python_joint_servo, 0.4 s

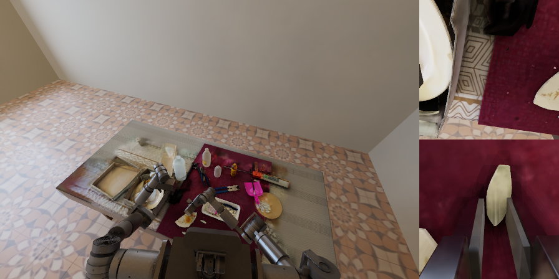R joints 145 -114 -136 -47 28 78 -7, 432 164 16, 21 33 -92, 84 -54 0, 12. L joints -125 -84 124 -113 -33 135 -47, 451 329 171, 0 0 -100, -8 -100 0, 80. Camera -78 13 1263, 70 4 -71, 9 -100 3
right.servo_j([2.539, -1.998, -2.367, -0.818, 0.491, 1.361, -0.118])
right.gripper.move(0.012)
left.servo_j([-2.174, -1.473, 2.162, -1.971, -0.578, 2.364, -0.818])
left.gripper.move(0.080)

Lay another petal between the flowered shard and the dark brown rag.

right.servo_j([2.545, -2.000, -2.379, -0.809, 0.500, 1.357, -0.109])
right.gripper.move(0.011)
left.servo_j([-2.172, -1.474, 2.164, -1.975, -0.579, 2.361, -0.815])
